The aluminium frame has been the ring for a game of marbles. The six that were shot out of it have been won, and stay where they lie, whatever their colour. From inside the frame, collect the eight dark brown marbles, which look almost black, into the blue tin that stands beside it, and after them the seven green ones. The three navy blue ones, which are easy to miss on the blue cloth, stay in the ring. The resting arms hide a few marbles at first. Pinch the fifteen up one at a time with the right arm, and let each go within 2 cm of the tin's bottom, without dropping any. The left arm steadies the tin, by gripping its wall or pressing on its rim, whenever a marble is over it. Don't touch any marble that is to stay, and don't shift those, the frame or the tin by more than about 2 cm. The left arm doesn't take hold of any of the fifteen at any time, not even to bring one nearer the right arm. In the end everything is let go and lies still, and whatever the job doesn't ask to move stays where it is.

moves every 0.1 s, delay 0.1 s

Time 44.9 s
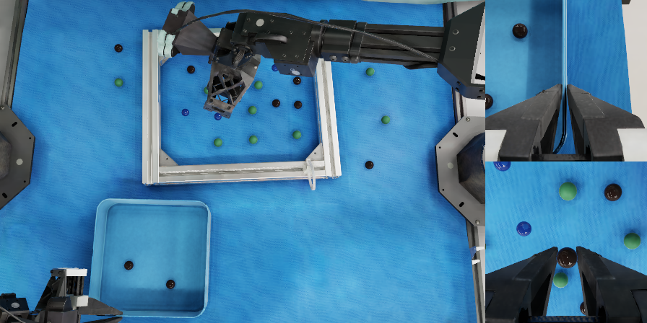C578 R498684324487599507532498595014 L455685224573569498499499400003

R496488498
R497487498
R497490498
R498494498
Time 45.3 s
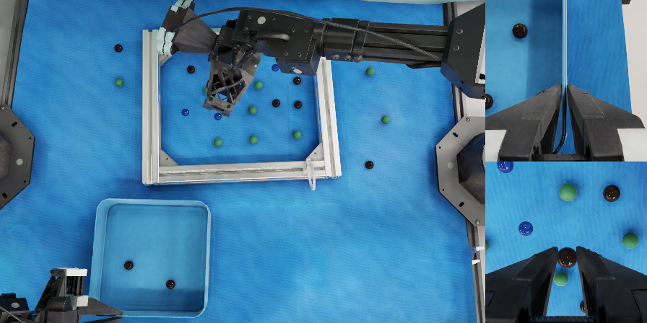C578 R497682324485599508532498595014 L455685224573569498499499400003

R499498498
R499499498
hold
hold
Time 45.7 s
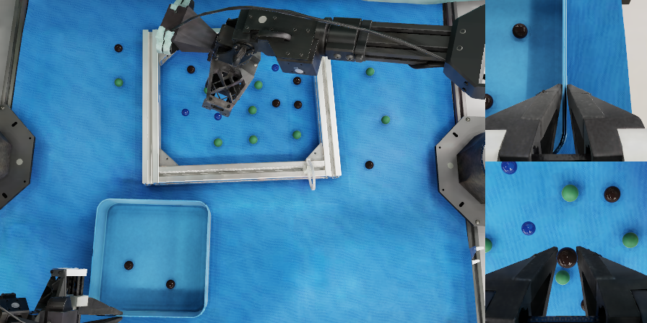C578 R497681324484598508532498595014 L455685224573569498499499400003

hold
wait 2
R495496490
R490492479
R485490468499498501490
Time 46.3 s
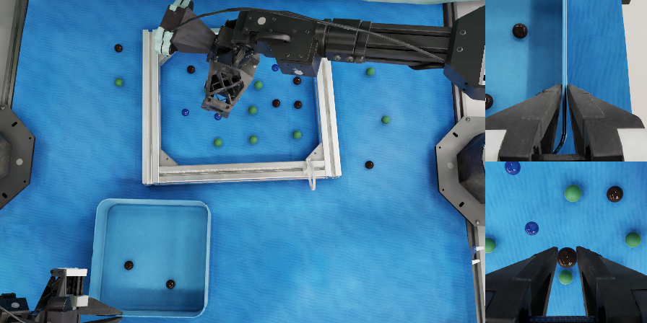C578 R495679320484598508533498594014 L455685224573569498499499400003

R484491463498496502490
R483494463497495502490
R483496464496495502490
R483498464496495503490
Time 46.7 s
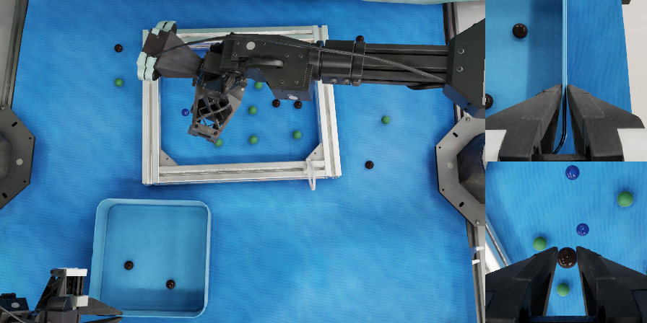C578 R488674307479598503527502596014 L455685224573569498499499400003

R484504463495495502490
R484508462495495502490
R483510462495494502490
R482511462495494503490
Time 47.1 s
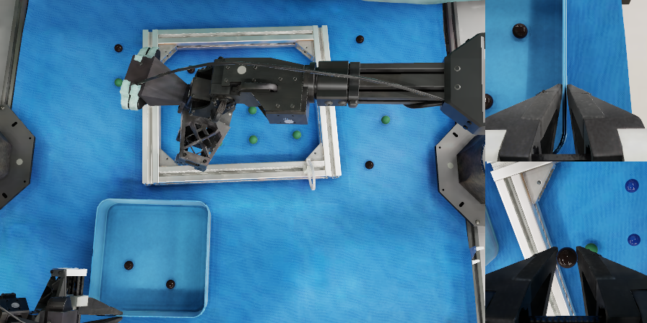C578 R483673295474597497521508597014 L455685224573569498499499400003

R482511462494494503490
R483513463494493503490
R482513463495493503490
R482514463496494503490
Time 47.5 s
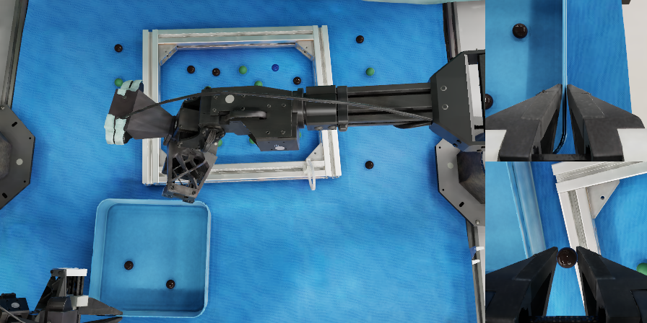C578 R477674282469595489514516598014 L455685224573569498499499400003

R482514461496494503490
R482515462496494502490
R483517462496494502490
R484518463497495502490
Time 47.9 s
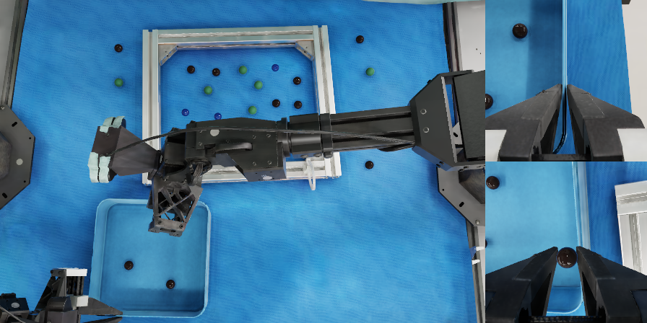C578 R469676267465592482506522597014 L455685224573569498499499400003

R483519463497495502490
R483521464498497500490
R483523464
R485527466
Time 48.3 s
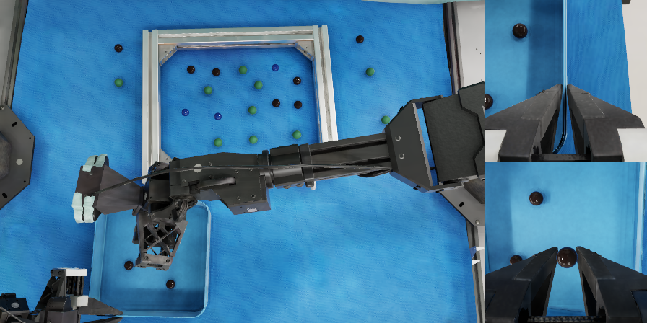C578 R464679256464591479503524597014 L455685224573569498499499400003

R488528472
R492525481
R494525488
R496526494
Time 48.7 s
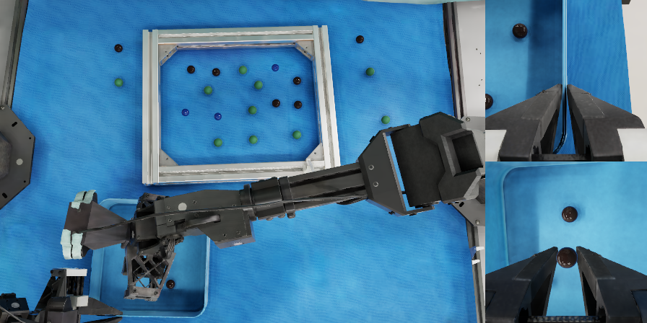C578 R460685247465591478502524597014 L455685224573569498499499400003

R497525496
R497522495
R498519495
R499518497
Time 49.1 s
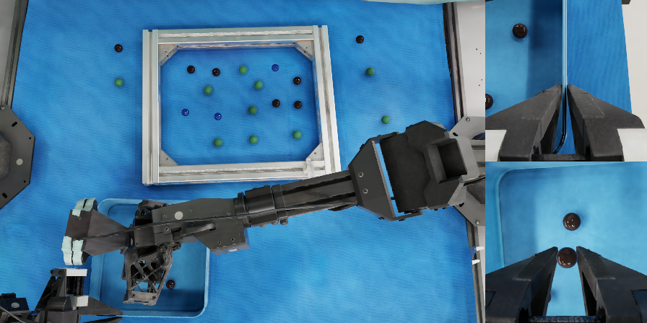C578 R459691246465591479503524597014 L455685224573569498499499400003

R499517498
R499517500
R499517500
R500516500
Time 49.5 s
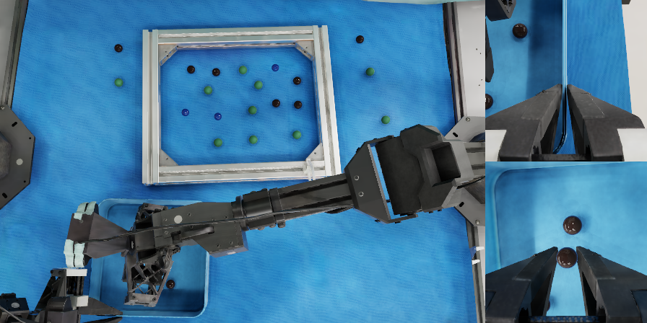C578 R459693246465591479503524597014 L455685224573569498499499400003

R501513500
R501512500
R501511500
R502511500
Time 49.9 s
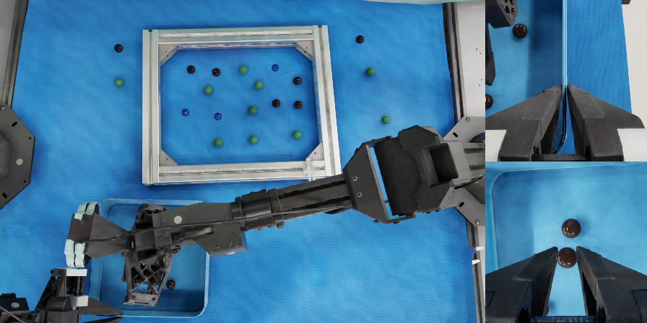C578 R458694246464591479503524597014 L455685224573569498499499400003

R502511500
R502510500
R502509500
R501506500
R501504500
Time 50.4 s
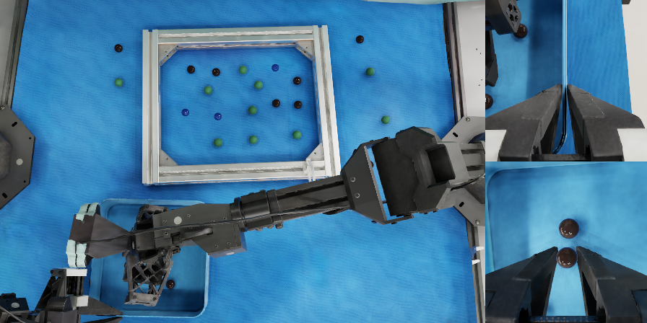C578 R459696246465591479503524597014 L455685224573569498499499400003

hold
hold
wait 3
R501500500500500500514
R500500500500500501509
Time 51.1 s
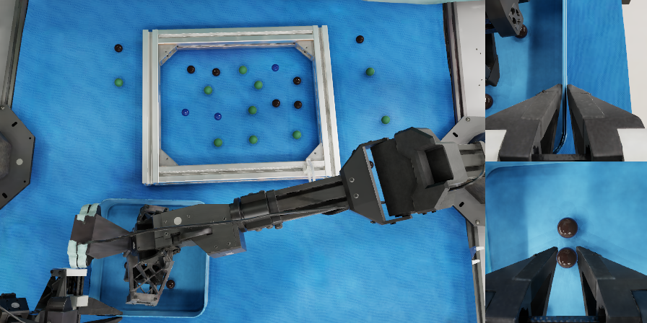C578 R459696246465591479503524597016 L455685224573569498499499400003

R500500500500500500505
hold
hold
hold
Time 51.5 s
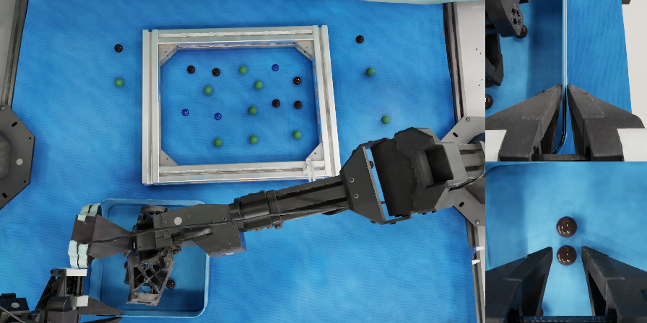C578 R459697246466592479503523597022 L455685224573569498499499400003

R500486501
R501475503
R505463508
R506452513499500503500
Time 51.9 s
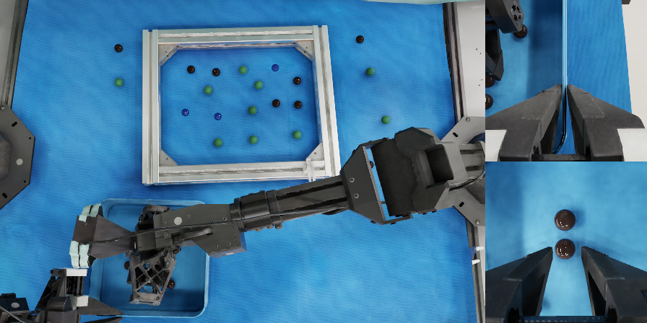C578 R461695246468592479503523597022 L455685224573569498499499400003

R512454522500501503500
R517464531
R519472537501503501500
R521478538502504500500
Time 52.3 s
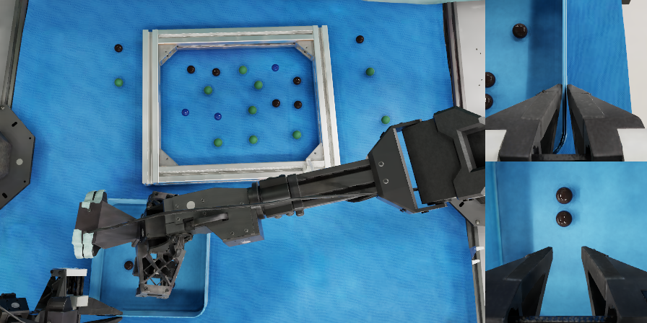C578 R468683254467592480503522597022 L455685224573569498499499400003

R523481537502505499507
R524485536503505499507
R524488537503505498500
R524490538503505498500
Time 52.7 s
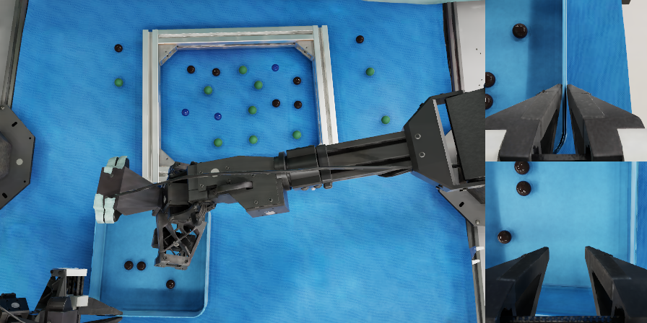C578 R475680263469594484508520598028 L455685224573569498499499400003

R525492539504505498500
R525493539504506498500
R526495537504506497500
R526497538504506497500
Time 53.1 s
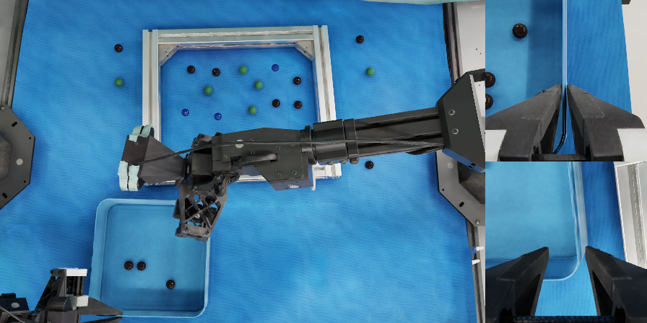C578 R484678274472595489513515598028 L455685224573569498499499400003

R526498538504506497500
R527500538504507497500
R527501538504507497500
R527502536504506497500
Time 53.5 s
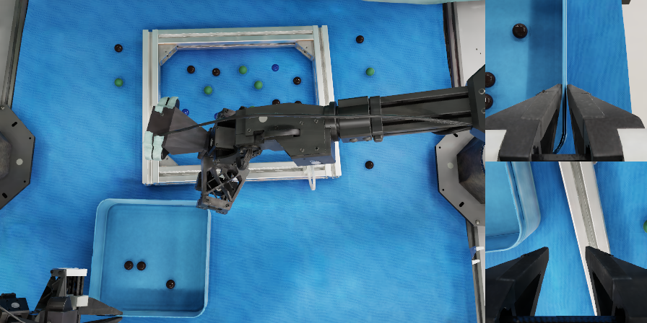C578 R494678286475597496520509598028 L455685224573569498499499400003

R527504537504506497500
R528505537504506496500
R528506537504506496500
R528507536504506497500
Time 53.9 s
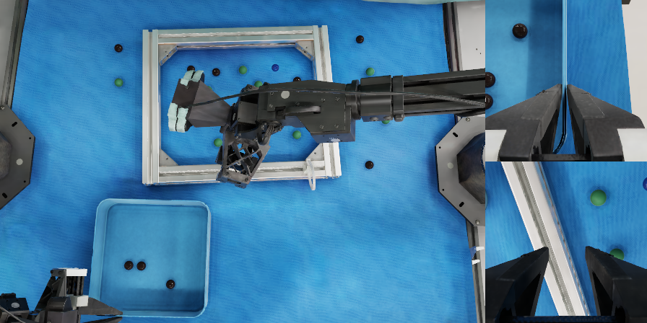C578 R502680296479598501525505597028 L455685224573569498499499400003

R528509536504505497500
R528511536503505497500
R527512535503504497500
R526513533503504497500
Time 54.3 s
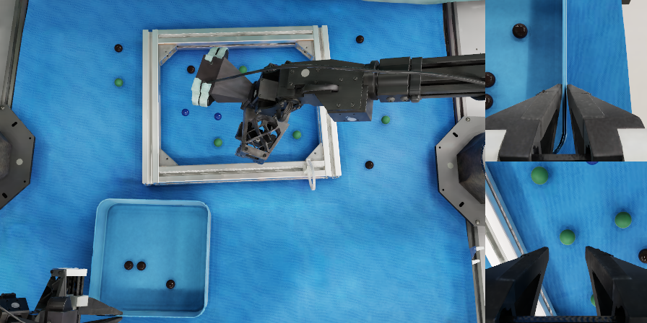C578 R512683308482598506530500595028 L455685224573569498499499400003

R519509523502503498500
R517509519
R516509518
R516510518
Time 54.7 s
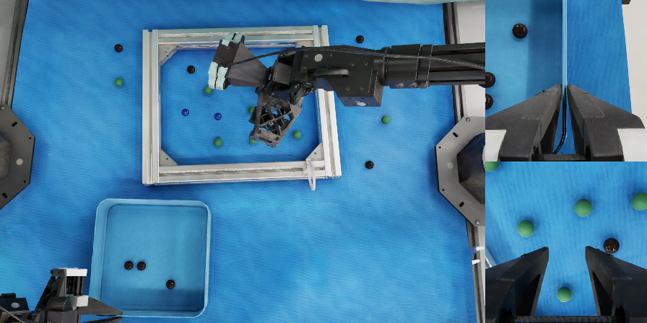C578 R516686314483598507531498595028 L455685224573569498499499400003

R515509517
R511507511
R510506509
R509506508
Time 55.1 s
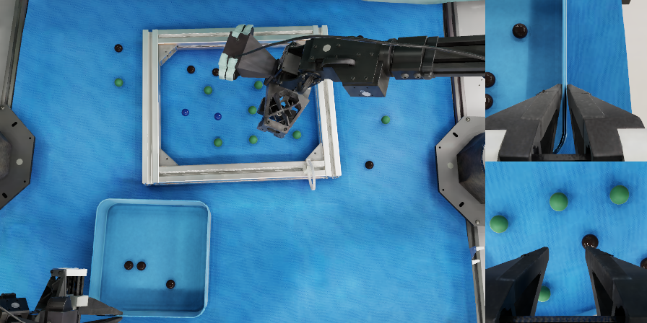C578 R519687317483598508531498595028 L455685224573569498499499400003

R510507509
R510507510
R510507510
R510507509
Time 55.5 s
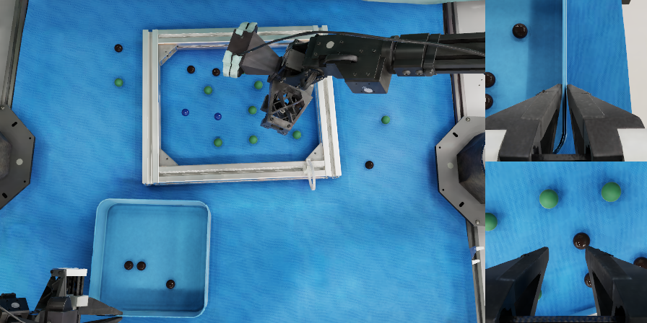C578 R520689319483598508531498595028 L455685224573569498499499400003

R508505507
R507504505
R506504503
R505504503
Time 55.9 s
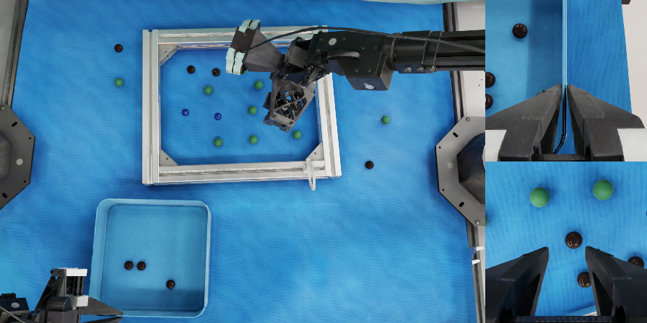C578 R521689320483598508531498595028 L455685224573569498499499400003

R505503503
R505503503
R505503503
R503502501
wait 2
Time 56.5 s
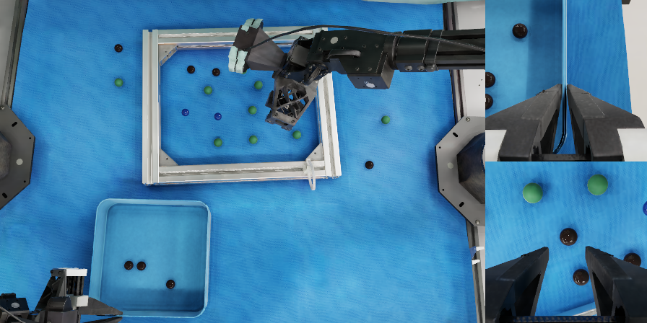C578 R522690320483598508532498595028 L455685224573569498499499400003

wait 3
R499507500
R498512501
R500513501
R501516500
R501515501
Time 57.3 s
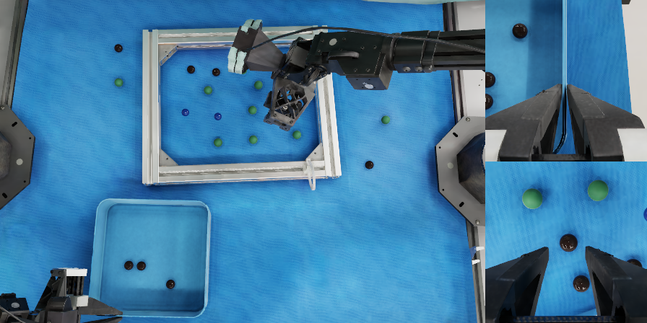C578 R521691321482598508532498595028 L455685224573569498499499400003

R500516501
R501515501
R501514501
R501514501
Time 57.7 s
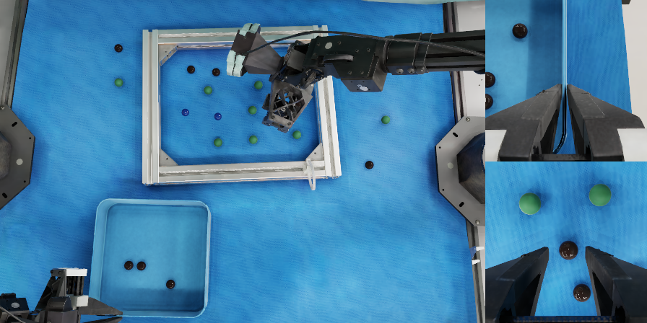C578 R521695321482598508532498595028 L455685224573569498499499400003

R501514500
R502511500
R501508500
R503507500
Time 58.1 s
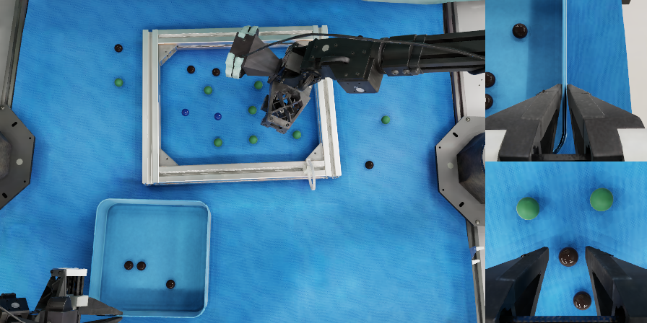C578 R521696321482598508532498595028 L455685224573569498499499400003

R503507500
R502506500
R503507500
R502505500
R501503501
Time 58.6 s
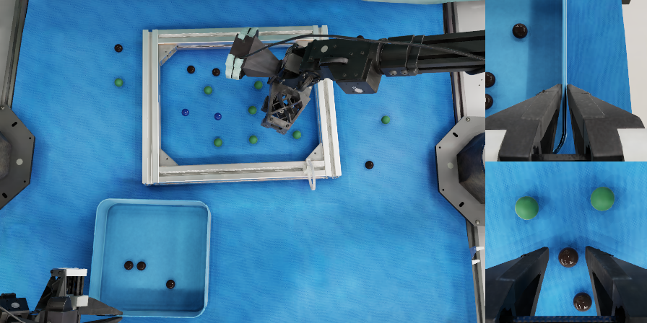C578 R521697321483598508532498595028 L455685224573569498499499400003

hold
hold
hold
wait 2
R500500500500500500479
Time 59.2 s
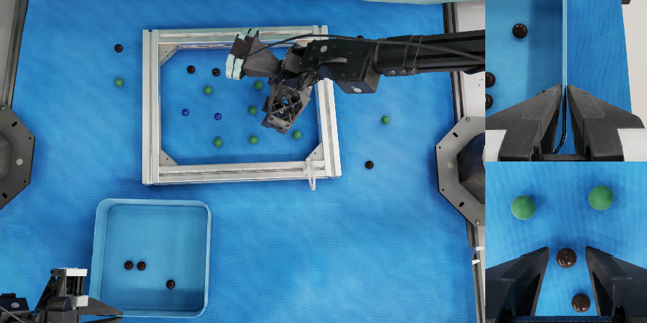C578 R521698321484598507532498595028 L455685224573569498499499400003

R500500499500500500479
R499499500500500500489
R500500500500500500494
R499499500500500500494
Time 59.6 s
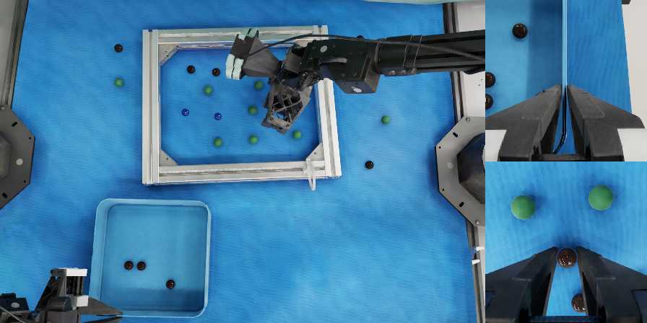C578 R521698321484598507532498595014 L455685224573569498499499400003

R500500500500500500494
R500492500
R500485500
R497473498
R492460497
R486453492501500503490
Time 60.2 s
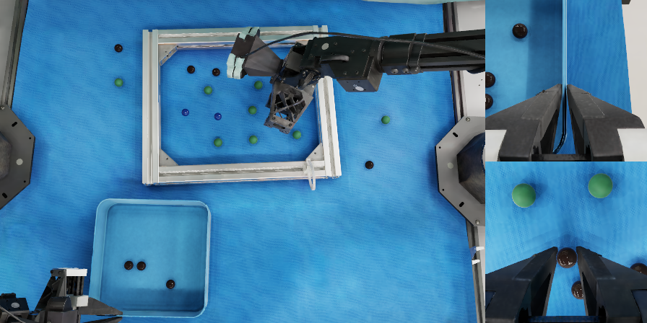C578 R523693321487599506532498595014 L455685224573569498499499400003

R483452486501500503490
R485466487501499503490
R489479492501499503490
R493488497501500503490
